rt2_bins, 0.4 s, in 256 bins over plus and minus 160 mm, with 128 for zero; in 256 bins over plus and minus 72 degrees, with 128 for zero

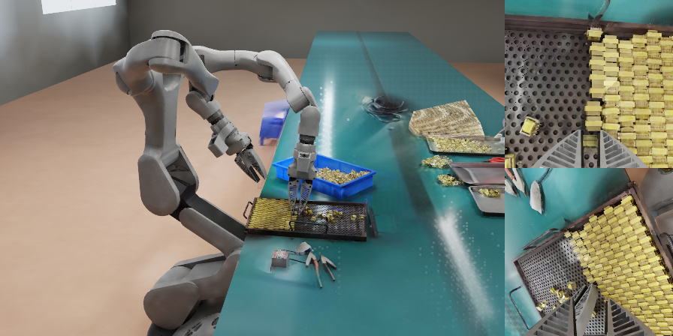R 409 -83 171, 59 13 -80, -79 30 -53, 29. L 525 -24 37, -5 -27 -96, -97 -20 11, 14. Camera 949 -1673 815, -32 88 -34, 94 34 0

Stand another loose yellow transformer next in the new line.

0 128 128 128 128 128 128 191 128 128 128 128 128 128 238
